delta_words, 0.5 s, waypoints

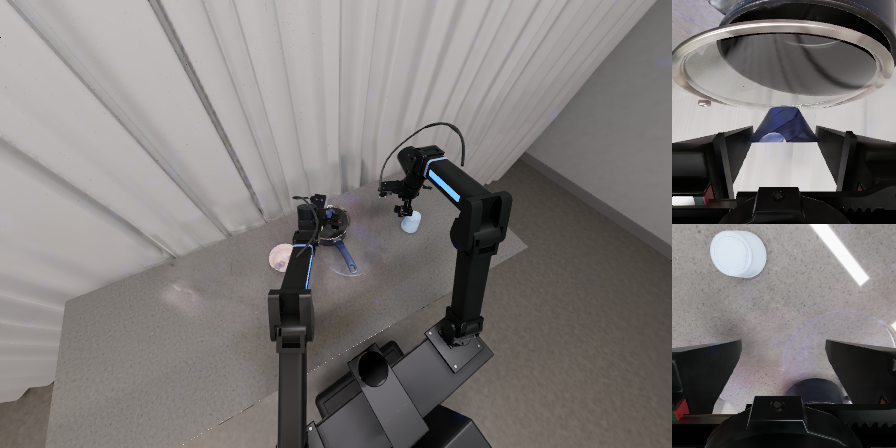R 244 668 478, 0 100 3, -32 3 -95, 74. L -32 728 486, 33 55 76, -94 16 29, 60. Camera 884, 0 85 52, 100 0 0

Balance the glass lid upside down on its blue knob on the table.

R left 104 up 70 near 49 tipaway 8 cw 16 tipleft 23 close 15 L left 31 up 72 near 27 tipaway 6 ccw 17 tipright 34 close 41
